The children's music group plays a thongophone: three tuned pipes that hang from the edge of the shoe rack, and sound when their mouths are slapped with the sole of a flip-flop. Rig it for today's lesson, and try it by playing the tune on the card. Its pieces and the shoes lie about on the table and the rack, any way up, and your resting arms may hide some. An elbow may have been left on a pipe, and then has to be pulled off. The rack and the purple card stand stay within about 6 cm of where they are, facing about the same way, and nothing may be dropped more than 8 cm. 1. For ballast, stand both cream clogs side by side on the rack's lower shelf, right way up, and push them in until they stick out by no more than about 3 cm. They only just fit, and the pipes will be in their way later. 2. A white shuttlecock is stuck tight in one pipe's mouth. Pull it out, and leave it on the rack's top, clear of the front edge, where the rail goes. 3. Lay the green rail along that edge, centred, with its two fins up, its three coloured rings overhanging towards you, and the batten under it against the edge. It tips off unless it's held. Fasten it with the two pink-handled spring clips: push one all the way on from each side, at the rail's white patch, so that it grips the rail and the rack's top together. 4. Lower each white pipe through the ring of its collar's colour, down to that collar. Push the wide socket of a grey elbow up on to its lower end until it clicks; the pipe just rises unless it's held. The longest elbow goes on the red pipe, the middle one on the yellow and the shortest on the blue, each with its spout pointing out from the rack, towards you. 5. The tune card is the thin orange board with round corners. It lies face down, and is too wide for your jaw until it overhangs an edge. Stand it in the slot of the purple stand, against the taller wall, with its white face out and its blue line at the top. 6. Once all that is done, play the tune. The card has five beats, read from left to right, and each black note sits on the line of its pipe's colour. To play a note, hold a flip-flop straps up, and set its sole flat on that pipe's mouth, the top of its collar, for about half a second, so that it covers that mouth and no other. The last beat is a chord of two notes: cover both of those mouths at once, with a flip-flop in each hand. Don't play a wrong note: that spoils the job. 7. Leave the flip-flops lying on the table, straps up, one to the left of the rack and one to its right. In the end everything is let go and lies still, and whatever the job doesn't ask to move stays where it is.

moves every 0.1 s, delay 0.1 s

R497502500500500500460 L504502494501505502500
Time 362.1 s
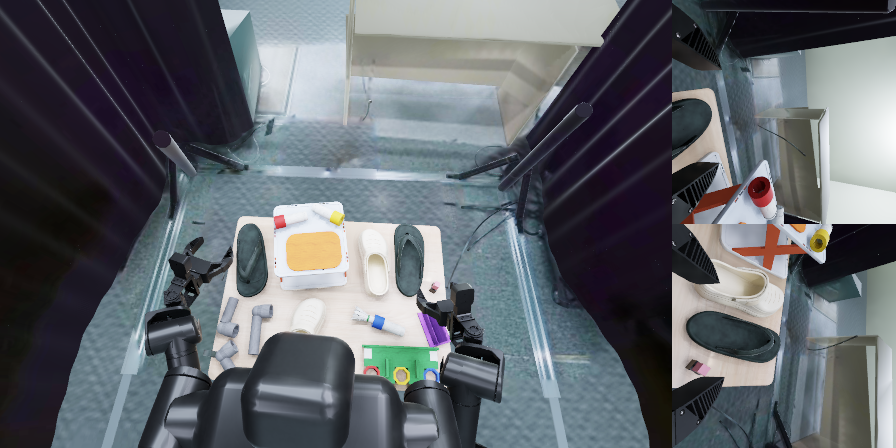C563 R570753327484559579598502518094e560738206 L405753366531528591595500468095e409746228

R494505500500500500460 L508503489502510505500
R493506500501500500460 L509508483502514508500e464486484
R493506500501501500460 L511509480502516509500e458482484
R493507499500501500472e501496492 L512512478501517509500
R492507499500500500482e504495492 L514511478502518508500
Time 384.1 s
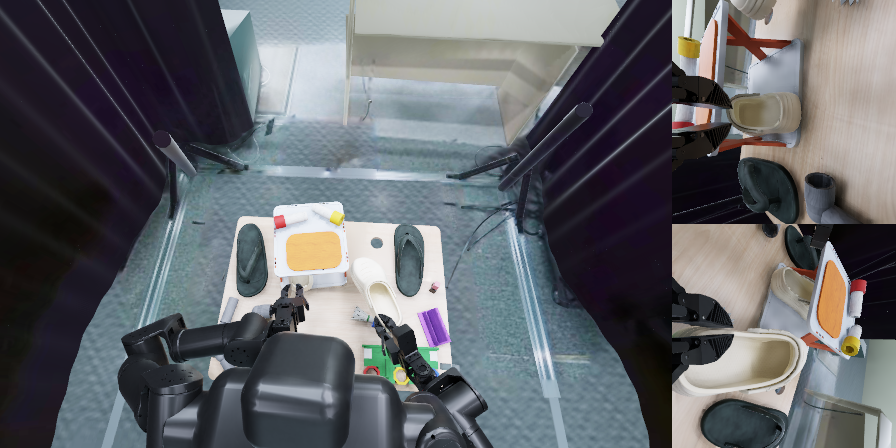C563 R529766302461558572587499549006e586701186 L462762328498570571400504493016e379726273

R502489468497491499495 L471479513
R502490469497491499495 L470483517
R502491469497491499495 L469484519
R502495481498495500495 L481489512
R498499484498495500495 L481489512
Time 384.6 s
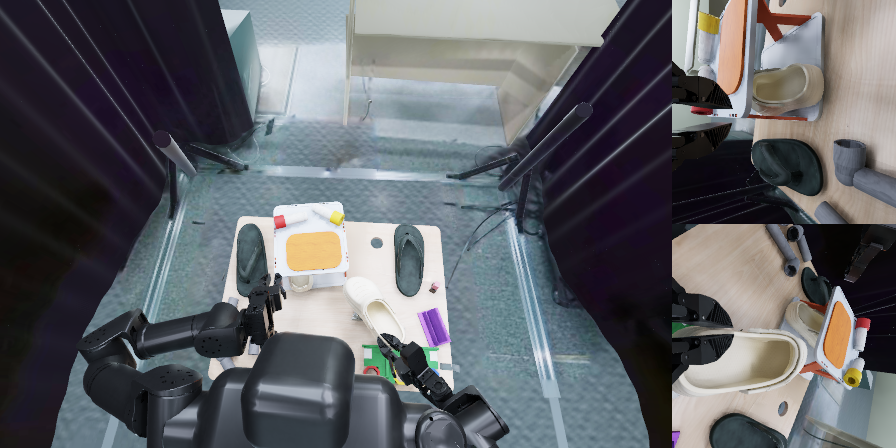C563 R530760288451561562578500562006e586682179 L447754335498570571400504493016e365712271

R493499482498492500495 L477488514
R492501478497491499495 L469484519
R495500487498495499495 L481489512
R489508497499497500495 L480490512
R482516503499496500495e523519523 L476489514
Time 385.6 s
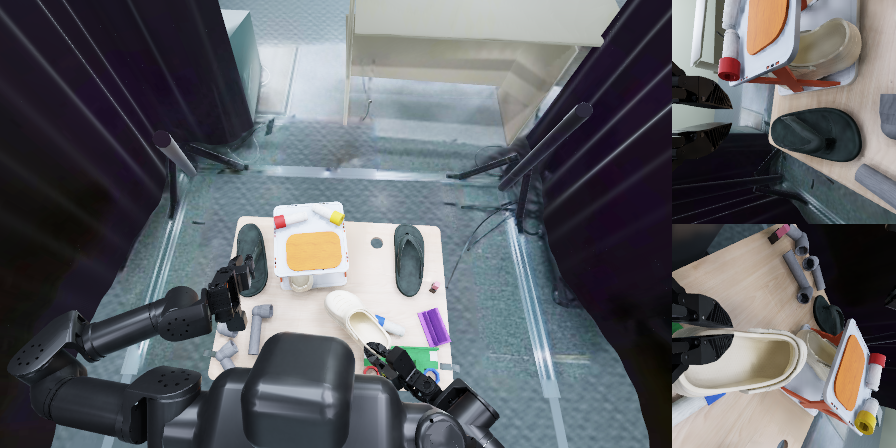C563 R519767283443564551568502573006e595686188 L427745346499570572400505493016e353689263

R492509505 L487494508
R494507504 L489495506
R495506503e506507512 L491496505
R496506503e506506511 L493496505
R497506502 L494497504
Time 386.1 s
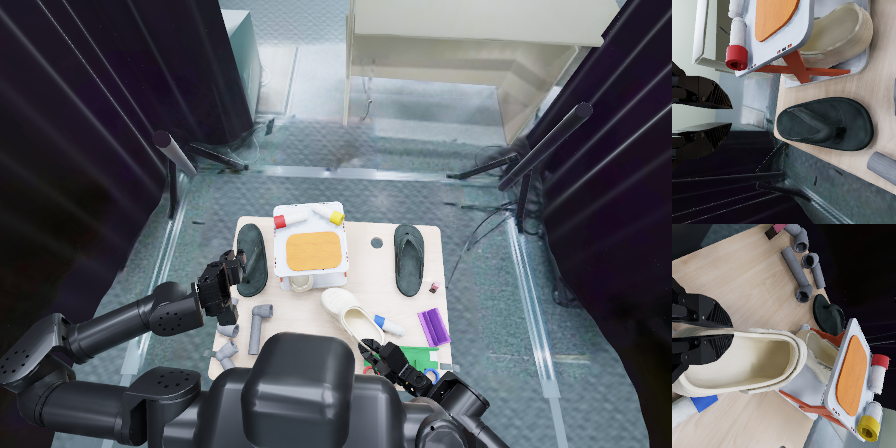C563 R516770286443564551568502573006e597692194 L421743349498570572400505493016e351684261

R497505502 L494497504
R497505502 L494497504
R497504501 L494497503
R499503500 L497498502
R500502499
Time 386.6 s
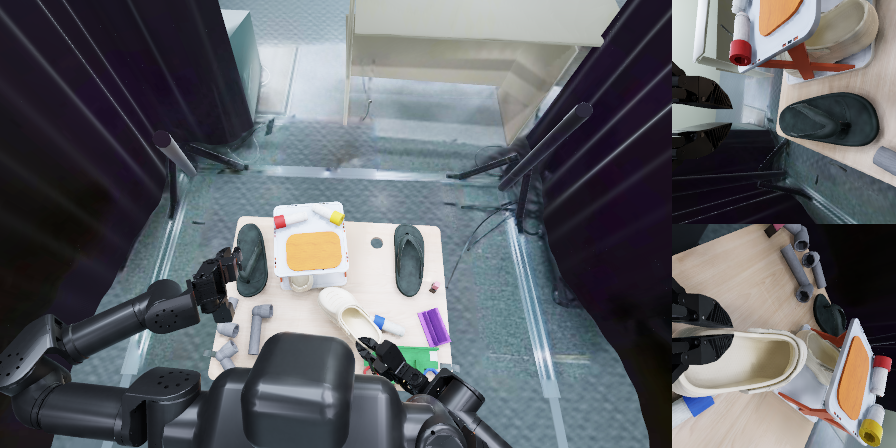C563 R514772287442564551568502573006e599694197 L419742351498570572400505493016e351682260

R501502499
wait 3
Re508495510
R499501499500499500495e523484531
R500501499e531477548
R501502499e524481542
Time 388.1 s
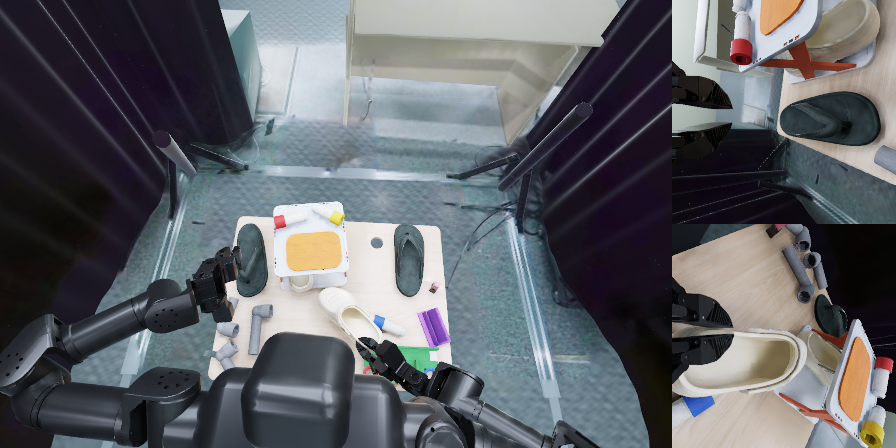C563 R515773288443565551568503573006e608689213 L419742351498570572400504493016e351682260

R486486529501507501495
R483491527501510500495
R477495523501511501495
R475496522501512502495
R473500520501512502495
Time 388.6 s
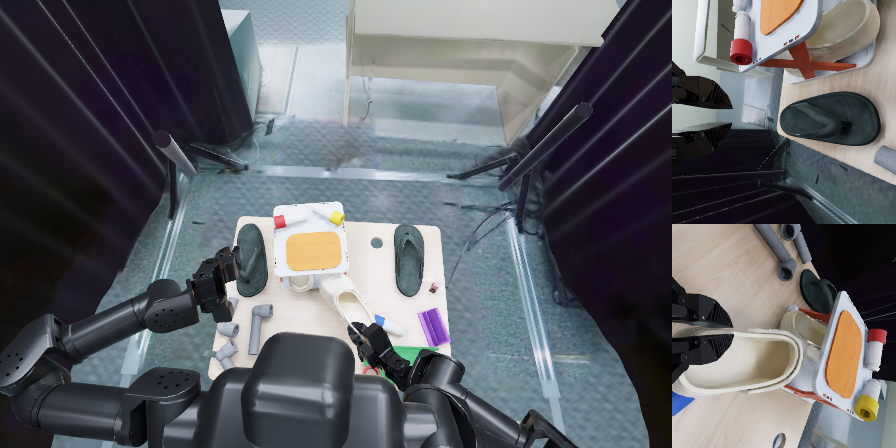C563 R508770299453565559580503560006e601707215 L419742351498570572400504493016e351682260

R471502521501512501495
R472509522500511501495
R473513523500511501495e455542512
R476514524500512500495
R475512524500511500495
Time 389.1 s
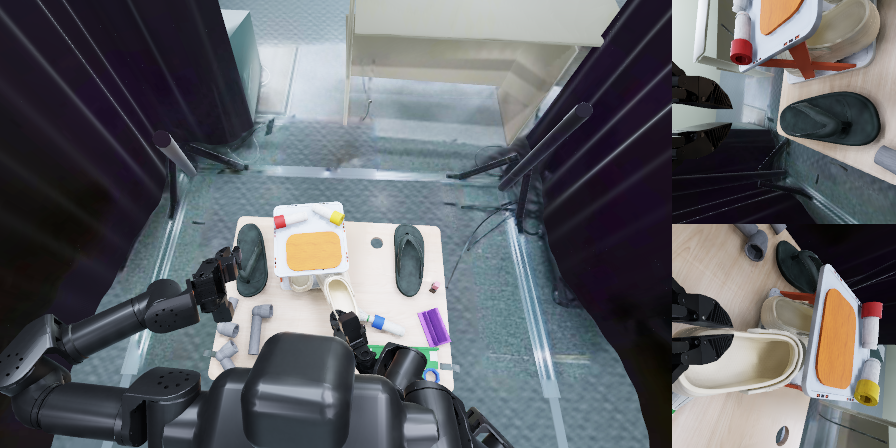C563 R495774310467564569591503541006e578732216 L419742351498570572400504493016e351682260

R476506525500511501495
R479502527500512500495
R482500531501511500495
R485500534501510500495
R492500521500506500495
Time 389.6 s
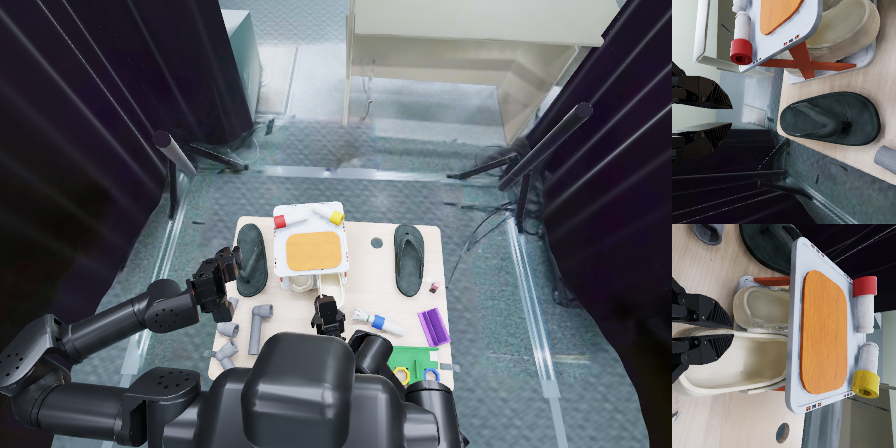C563 R485776324481564575598504521006e556744222 L419742351498570572400504493016e351682260

R495501522501503500495
R497504530503502500495e500503528
R498502524503501500495e506502525
R500509520505500499495
R499516520507500500495
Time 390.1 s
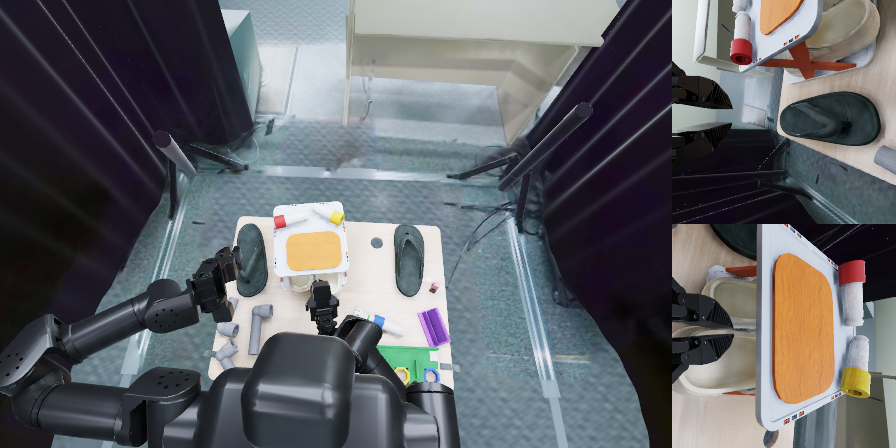C563 R482778336485561578599504516006e551747232 L419742351498570572400504493016e351682260

R499515515506500500495
R499513510504500500495
R499512511504500500495e508499511
R500508507e509498512
R500507507502499499495
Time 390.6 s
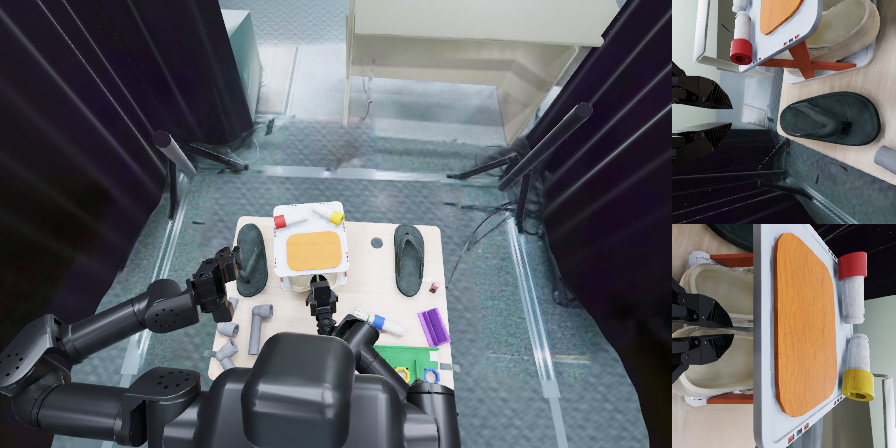C563 R482784342484554583599504516006e553746235 L419742351498570572400504493016e351682260

R499507507503500500495
R499508507
R499505504
R500502504502500500495
R499502505e505499508
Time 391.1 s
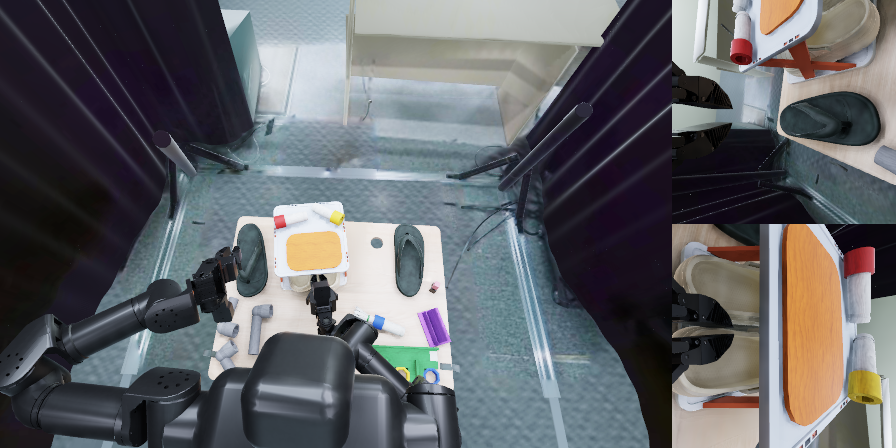C563 R482787345484551585599503516006e554746237 L419742351498570572400504493016e351682260

R499505505502500500495e505499509
R499504506
R499504505502500499495
R500502504
R500501502501500500514
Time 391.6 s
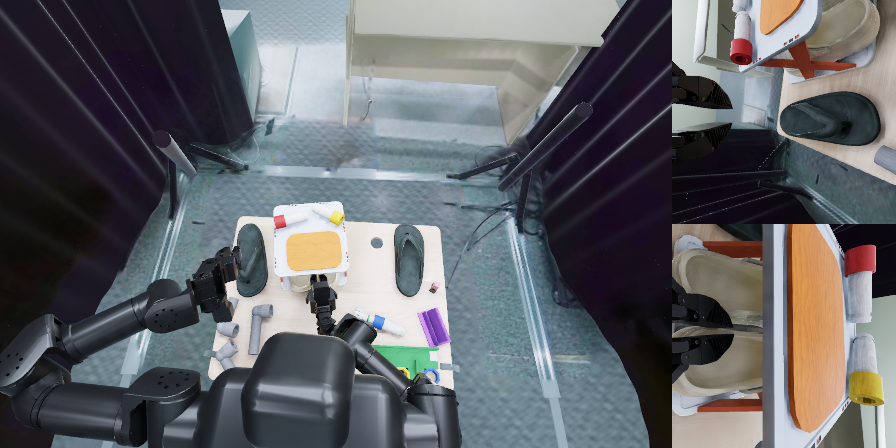C563 R481789347485549586599503516006e555746239 L419742351498570572400504493016e351682260

R500499501500500500510
R500500501500499500508
hold
hold
hold
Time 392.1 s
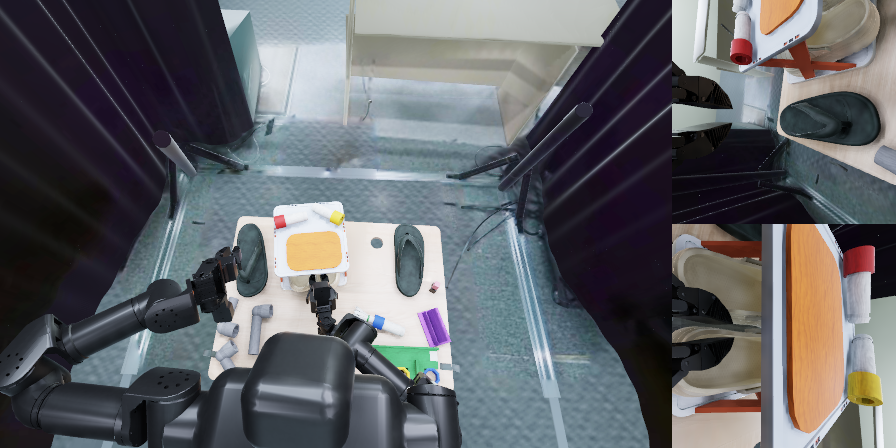C563 R481789347484548586599503517015e555746239 L419742351498570572400504493016e351682260

hold
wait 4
R502494489 L506502503499500501524
R503488479 L513503506498500501524
R502488468498500503515 L517503508498500500518
R501489463496500506515 L516503508498500499507
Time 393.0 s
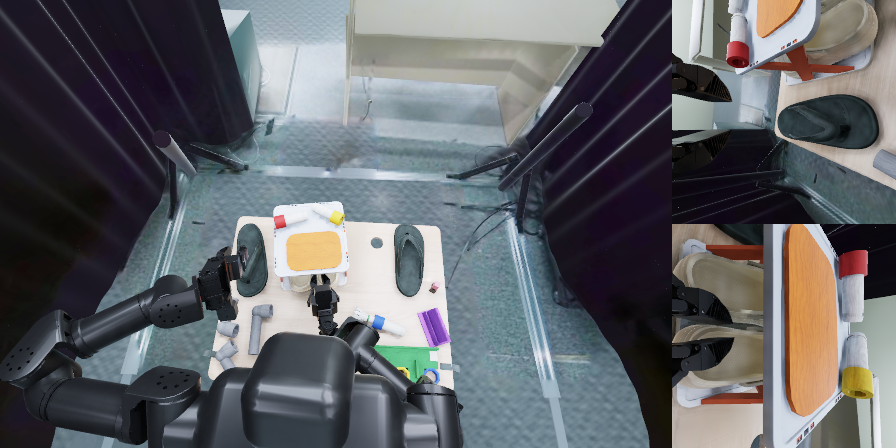C563 R483786342484548586599503516017e558745236 L422743352497571570400503492035e353687264

R501494476497500504511 L510502505
R500498477495501508500 L512503506499500500500
R499501469491501513500 L518505508498500501500
R500502465490501516500 L525506510497501500500
R501500471490501516500 L524506512497500500500
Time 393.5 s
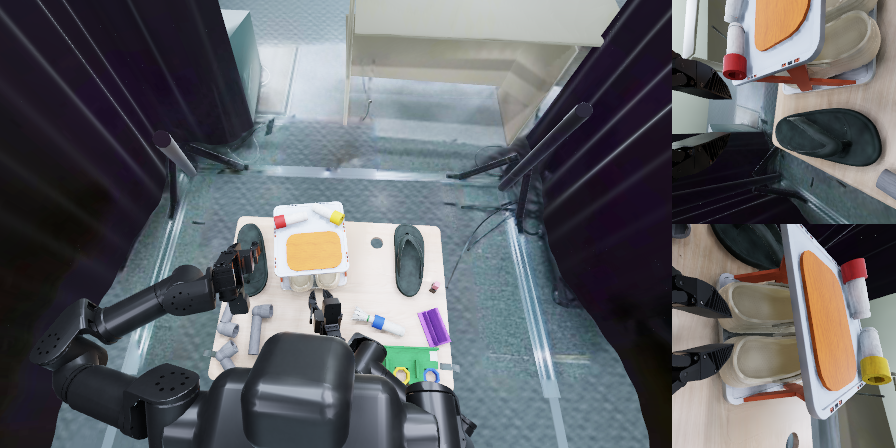C563 R483785327476554581597521515029e564743226 L430744356497573568400503492038e358697273

R502501479490501516500 L524506512497500500500
R502500486491501516500 L525507511496500500500
R504500492491501516500 L524506511497500500500
R504500495490501516500 L524506511497500500500
R505500498490502515500 L524507511497500500500
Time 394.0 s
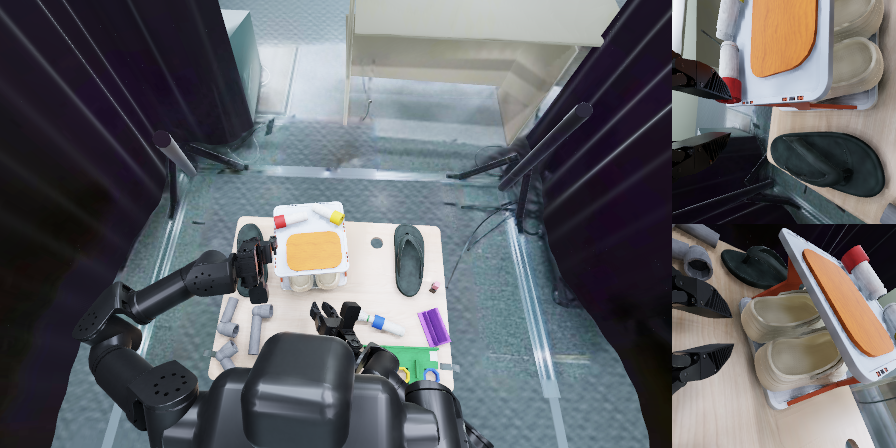C563 R483785319459559570586551507029e569739218 L442747362497577564400502492038e370706285

R504500498491502515500 L524507511497500500500
R503501496491501516500 L523507511497500501500
R505503496490501515500 L523506511497500501500
R505503496490501515500 L524507511496500500500
R504503496490501515500 L524507511496500500500
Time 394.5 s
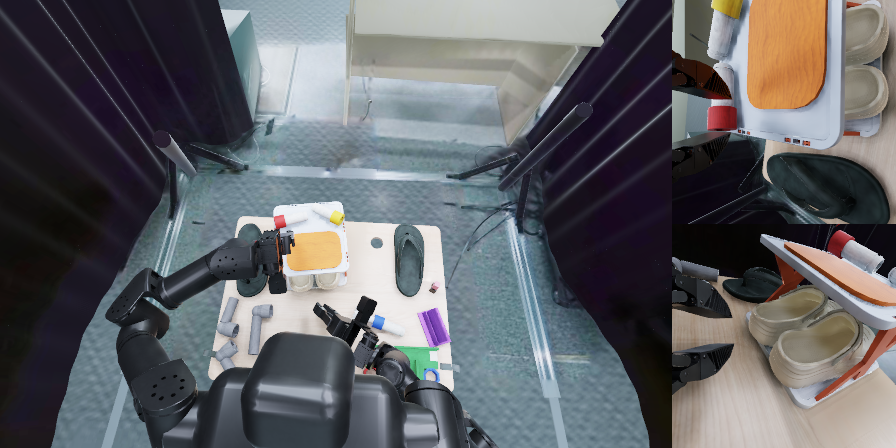C563 R483784317443556560567574494029e573736217 L454750368496580559400502492038e382710294

R504504495490501515500 L523506511497500500500
R504503496490501515500 L523506510497500500500
R504504496490501515500 L523507510497500501500
R504504496490501515500e501500500 L523507511497500501500
R504504496491500513500 L521506511497500501500e522492514
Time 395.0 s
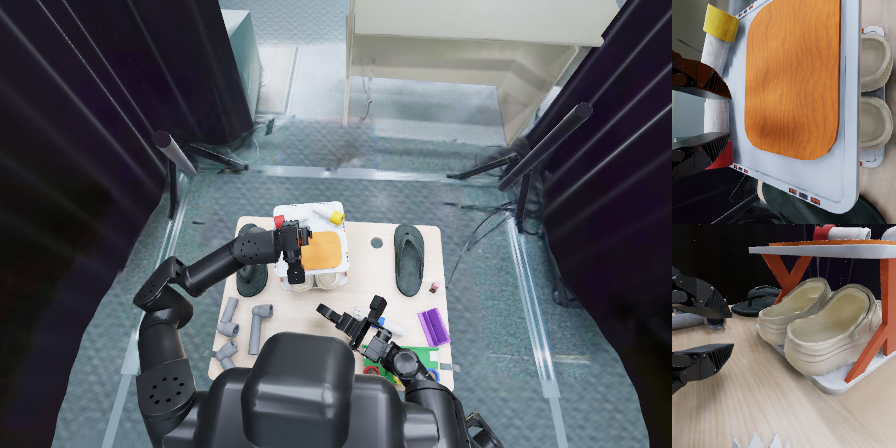C563 R484785315429547551542588478029e576735217 L466753373496584555400501492038e395711302

R504503498492501511500 L518505509e517491512
R502502498494501509500 L514504508498500500500
R501501499497500505500 L508503504
R501502499497500504500 L505502503
R501501499497500505500 L507503503
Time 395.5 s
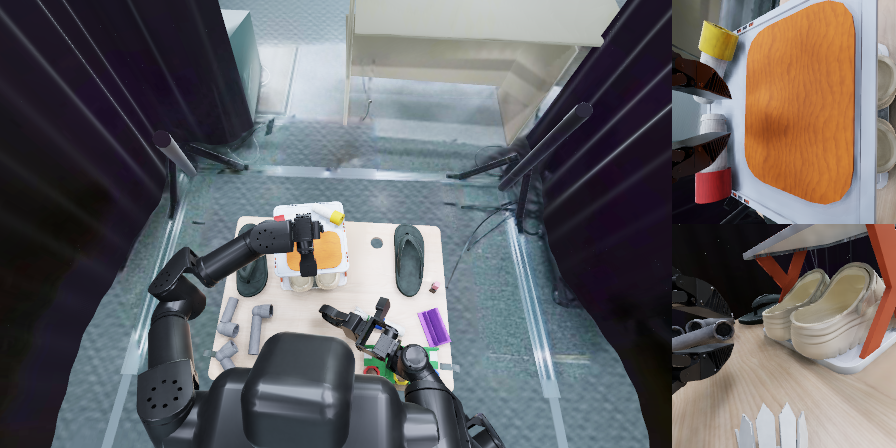C563 R485785314422540547527591468029e576735218 L473755377496586551400501492038e402708307

R501502498497500504500 L508503503
R501501499497500504500 L506502503499500501500
R501500499498500504500 L505502503e506493505
R501501499498500503500 L505502503
R500501498497500504500 L505502503
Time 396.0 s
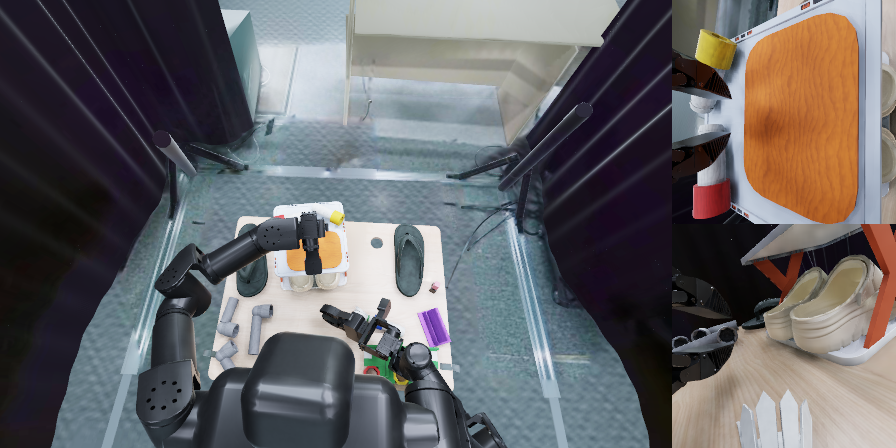C563 R486785314419536546520591463029e577735219 L477756378496586550400500492038e406707308

R500500499498500503500 L504502502
L501501501
hold
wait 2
L500507501499499500500
L500513500
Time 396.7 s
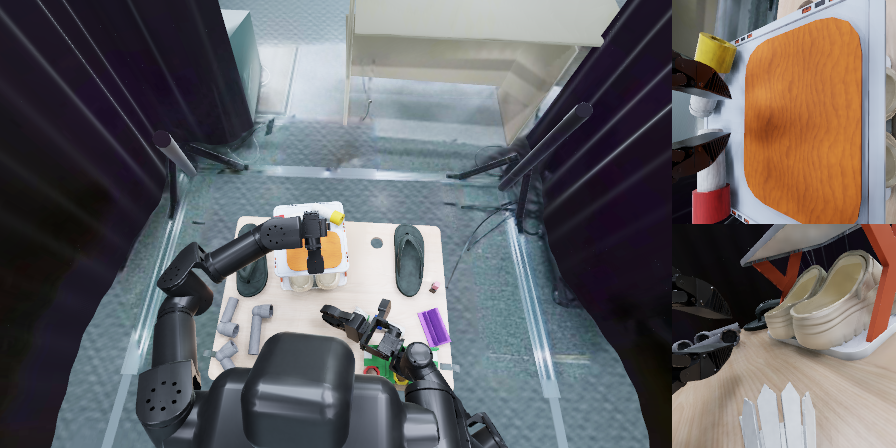C563 R486785313418535545517591461029e577735219 L478757379496586550400500492038e407706309

L500513500
L500511499
L500508500
L500506496
L500503493
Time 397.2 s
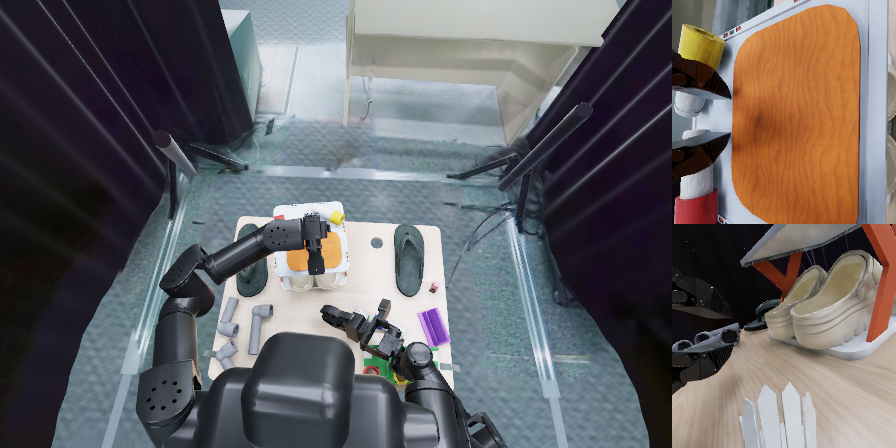C563 R486785313418535545517591461029e577735219 L478761379496587550400500491038e408708308

L501502493
L500502493
L500502492
L500502493
L500502496
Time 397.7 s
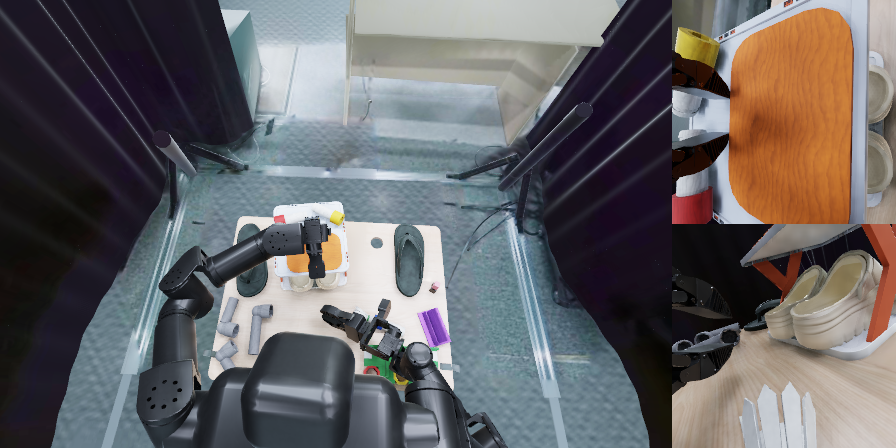C563 R486785313418535545517591461029e577735219 L479761377496586550400500491038e407709308

L500502498e497496501
L500502498e497496501
L499502498
L499502498
L499502498
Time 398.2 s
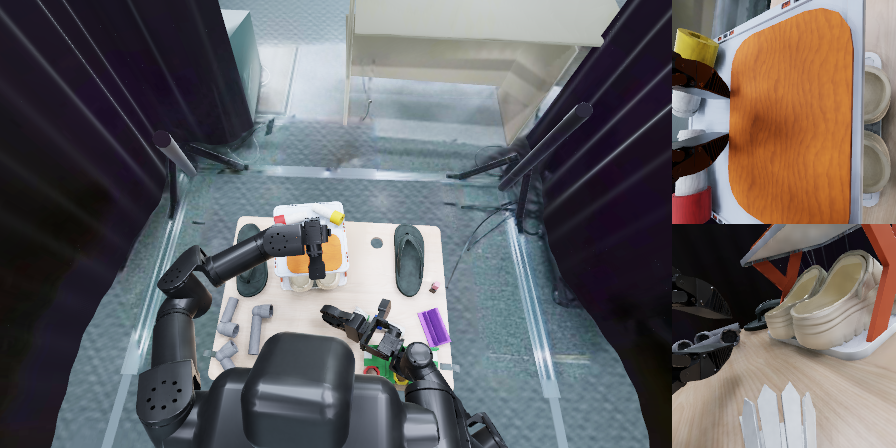C563 R486785313418535545517591461029e577735219 L479761376496587550400500491038e406708308

L500502498
L500502499
L500502499
L500502499
L499502499
L499502499
L500502499
L500502492
L501502485
L502502481
L502502481
L501502483
L501502485
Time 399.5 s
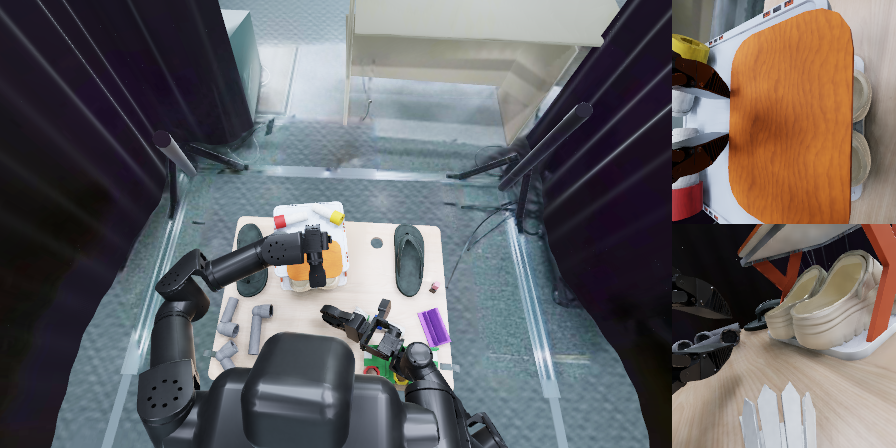C563 R486785313418535545517591461029e577735219 L479761370496587550400500491039e404710306

L501502486
L501502487e494497500
L500502492e495495501
L499501496
L499496500
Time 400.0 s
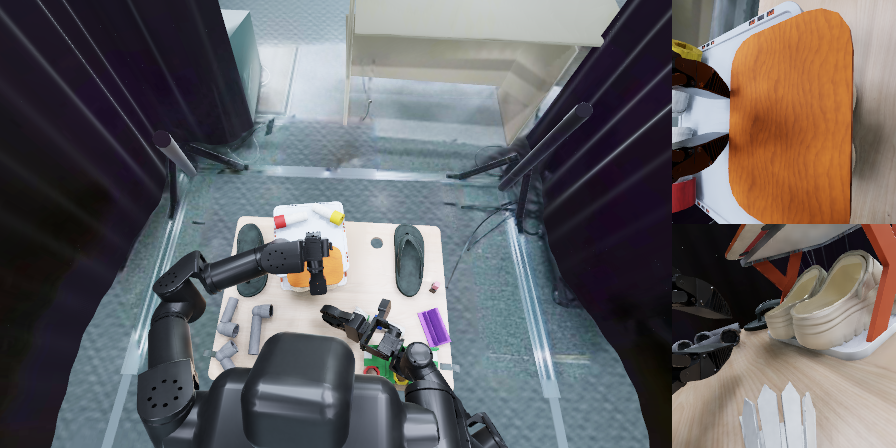C563 R486785313418535545517591461029e577735219 L480762365496586550400500491039e402710306

L499491503
L499477505
L499466506
L501475505
L502490502e498491504
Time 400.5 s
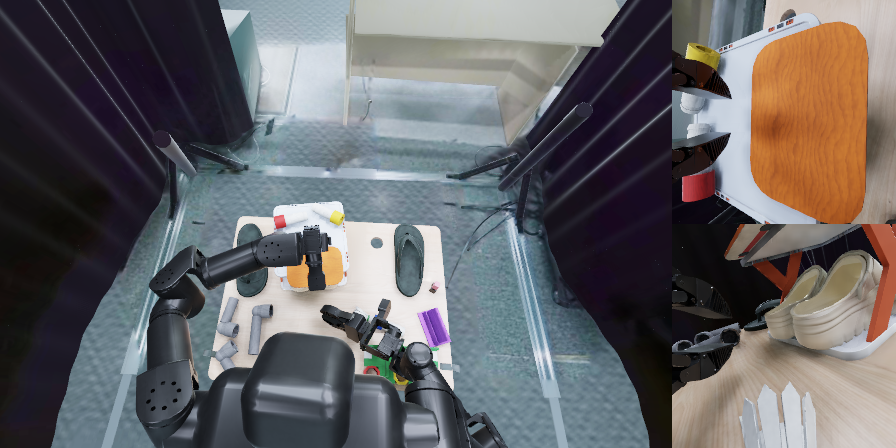C563 R486785313418535545517591461029e577735219 L479753366495587549400500491039e402707308

L501500499e498494502
L500499500
hold
hold
R505497500503496497500 L493496493500501494491
R509494500506492495500 L486492486499502489491
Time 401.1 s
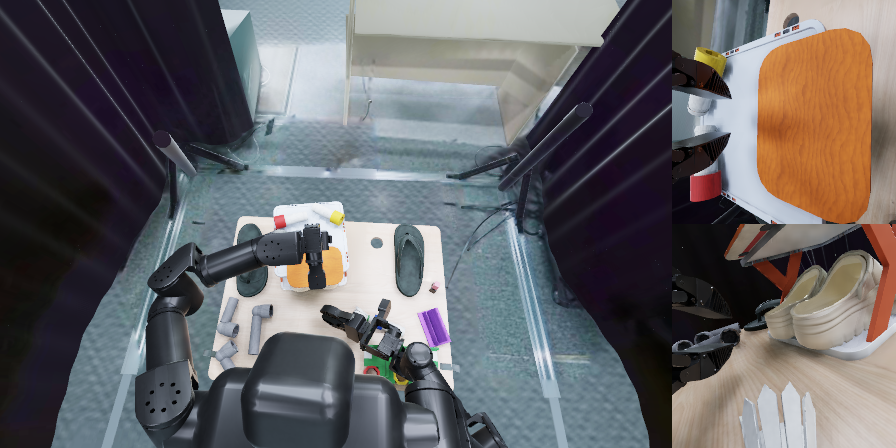C563 R486785313417535544518591462029e577735220 L479752366497587550400501492038e400705307

R514489502510489492500 L477490481499502485492
R515487502511487491500 L477488478499502482500
R511491502507492494500 L482493484499501488500
R511491503507492495500 L483492484499501488500
R512490499509488493500 L480490479499502483500
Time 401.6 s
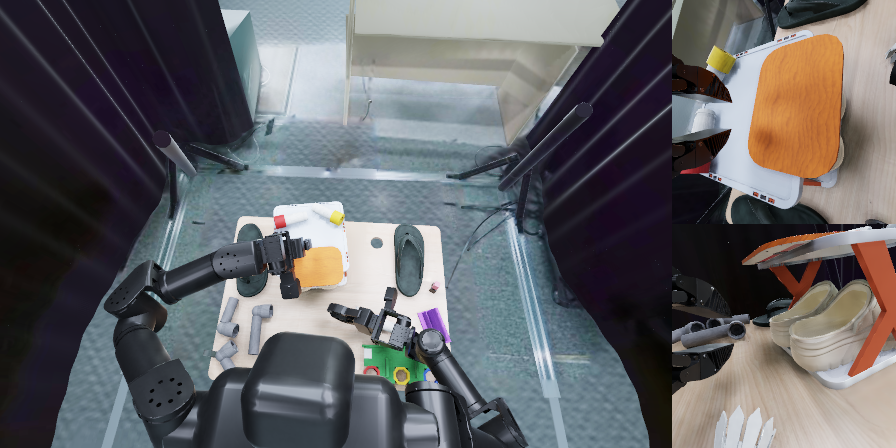C563 R492781313415539535534592479029e585730227 L470748357520585548404526495030e379704295

R511491503508492494500 L481493486500501489500
R510490502508492494500 L483496484499501489500
R513490498509488492500 L482494479499503483500
R518486503512486491500 L474497478499502482500
R517486503512486491500 L477501476498502482500
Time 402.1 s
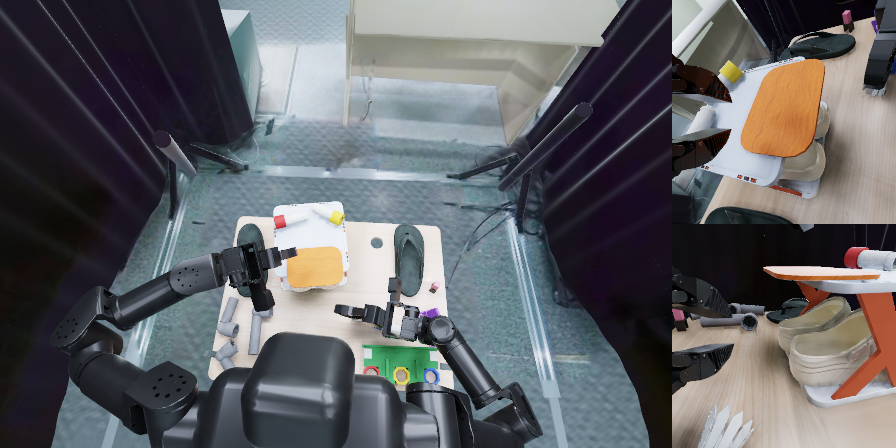C563 R499777313414545524547588501029e592724234 L461744348546576546415552498030e361697277

R517486502512486490500 L479506476498502482500
R516486502512486490500 L480510477498502483500
R517486502512486491500 L482514478498503483500
R516486502511486491500 L483518479498503483500
R517486502511486490500 L483521479497502482500
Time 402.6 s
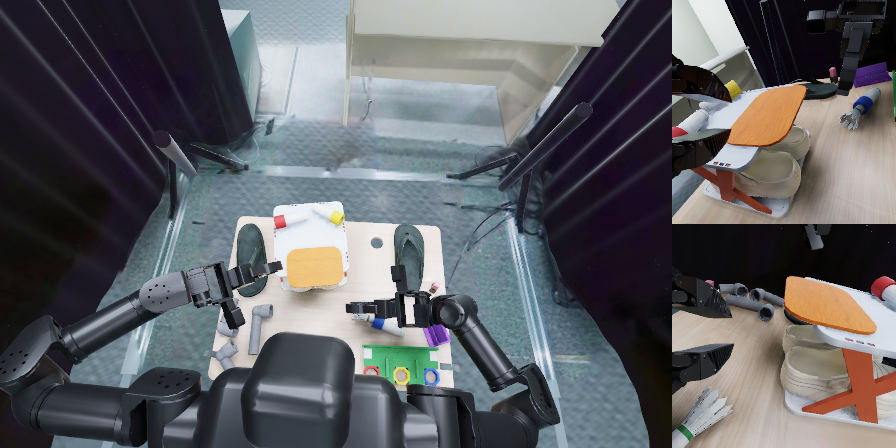C563 R508770313418555513556576532029e599716242 L454745338572555542439579502030e351682259

R516486502512486491500 L485522479497502482500
R516487500512486491500 L485523479497502483500
R515487500511486491500 L485522480497502483500
R516487500511486490500 L485521480497502482500
R516487501511486490500 L486522480497502482500
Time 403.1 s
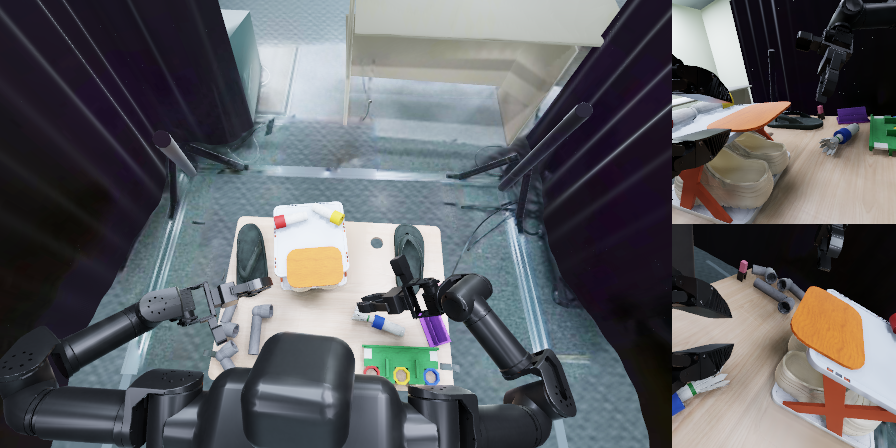C563 R517764314425566506556557560029e604707247 L447753328589527537470595503030e350683256

R516487500511485491500 L491522481497503482500
R516487500512485491500 L496521483497503481500
R511490500509489493500 L507516493498501489500
R505493499505493496500 L515511501499500497500
R503496499503496497500 L517502505
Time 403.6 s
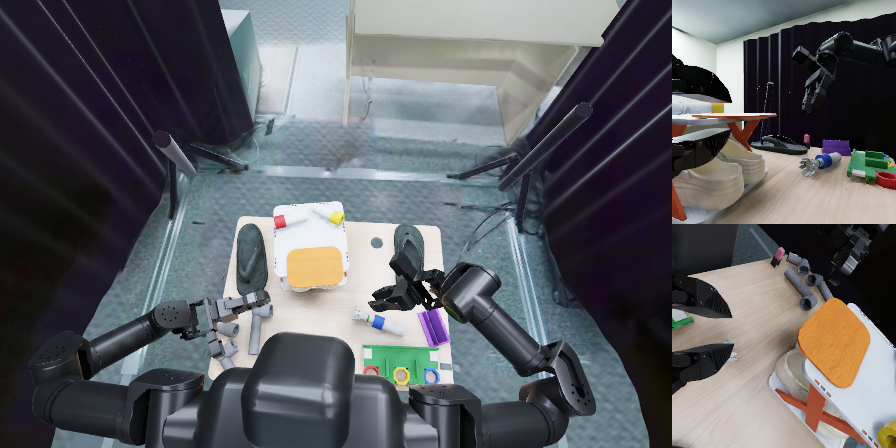C563 R525758315435576503547537580029e608698249 L447761321594503533497600500030e353696258

R503497499503497498500 L513501505
R502498499503497499500 L510500504500500499500
R502498499502497499500 L509499504
R501499498501497499500 L508500504
R501499500501498499500 L506500504500500499500e503509499
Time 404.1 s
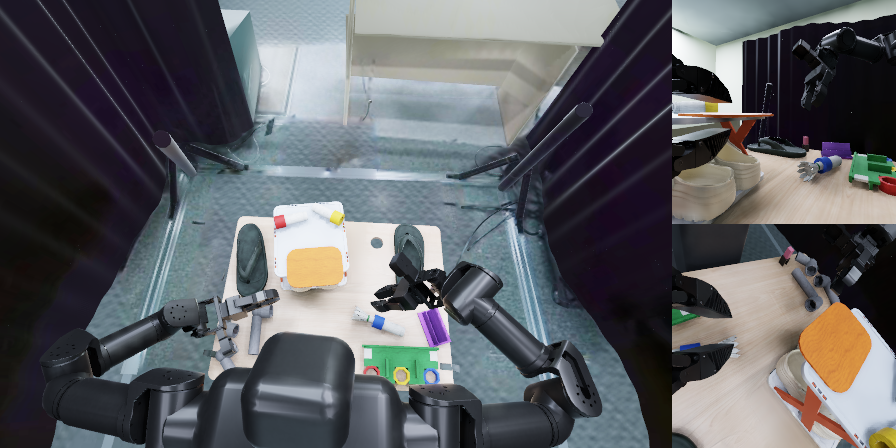C563 R527757315437578503543532584029e609695249 L453762322594501533499600500030e355700260

R501499500502498499500 L506500503e503509499
R501499499 L506502501
R501499499501498499500 L506501501
L503500501
hold
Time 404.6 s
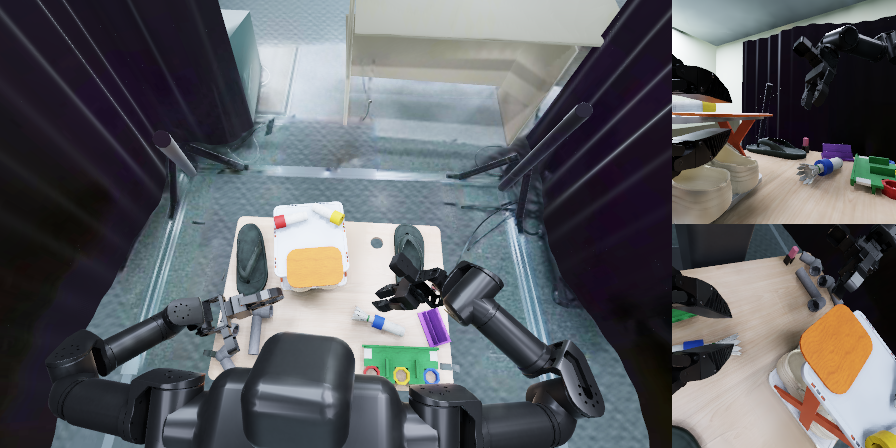C563 R528756315438579503542530586029e609694249 L456762323594501533499600499030e356703260

hold
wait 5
L510500505500498499500
L519500509501496499500
L525499509500495499500
L525499509500495499500
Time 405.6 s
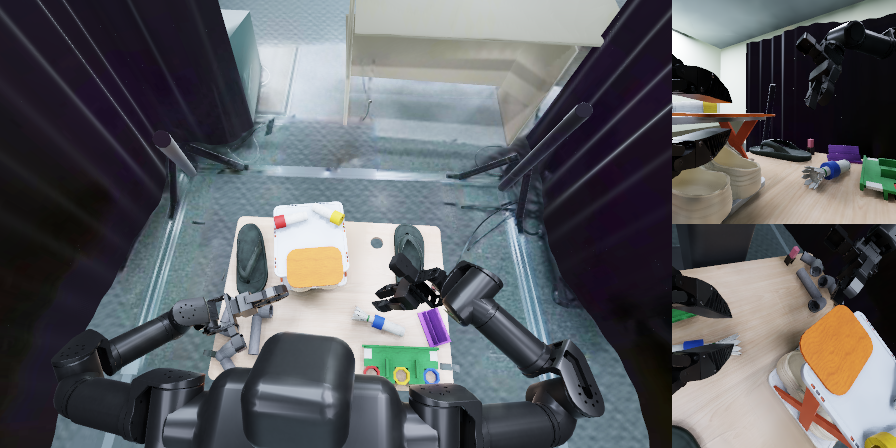C563 R527756315438579502541530586029e609694249 L460762326593500537499600501030e358706260

L525498510500496499500
L525499510500496499500
L521499509500497499500
L517499506
L514499506
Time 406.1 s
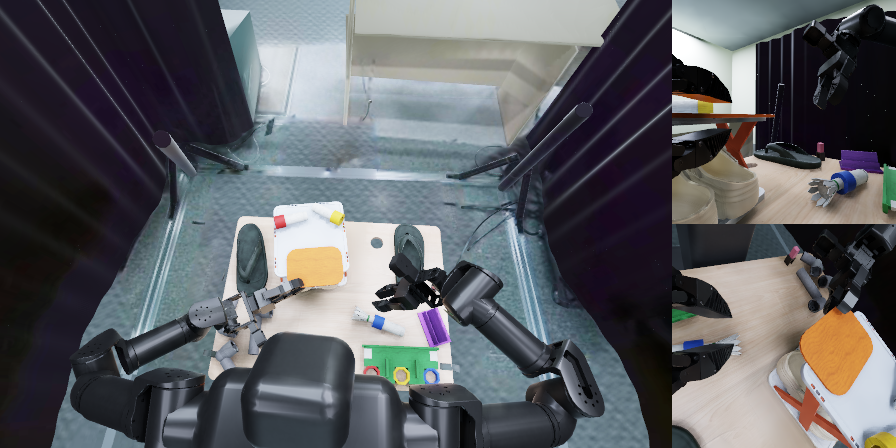C563 R527756315438579502541530586029e609694249 L472762331590499543500600501030e362713262

L514499508
L508500505
L501500503
L498501501500499501470
L499501501500499500470
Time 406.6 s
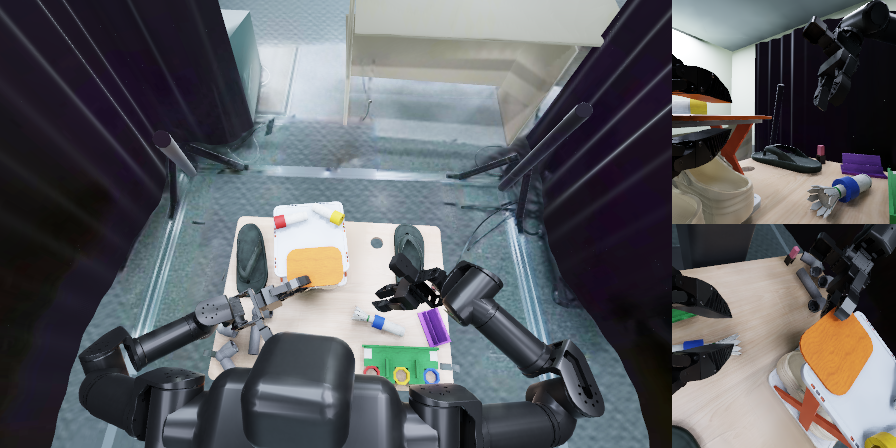C563 R527756315438579502541530586029e609694249 L477762333590499543501600501026e365716263

L500500500499500500478
L500501500499500500495
L499500500500500500495
L499500500500500500495
L500489500
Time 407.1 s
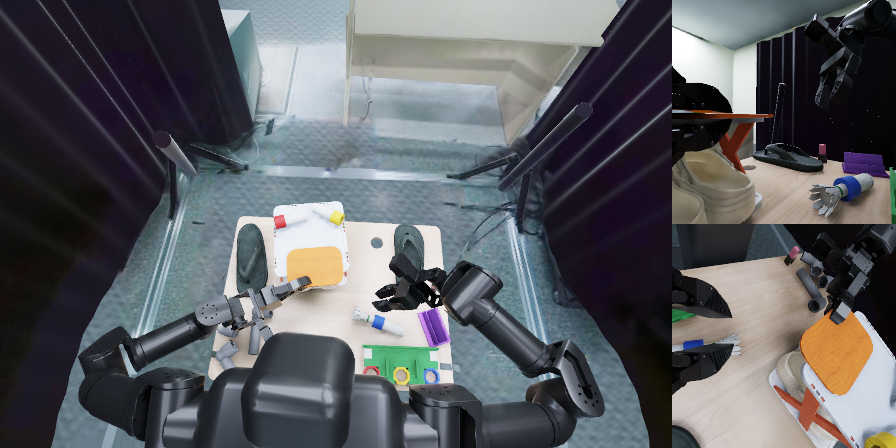C563 R527756315438579502541530586029e609694249 L476762333590499543500600501005e364715263

L500479500
L500470500
L500469500
L500480500
L500492500
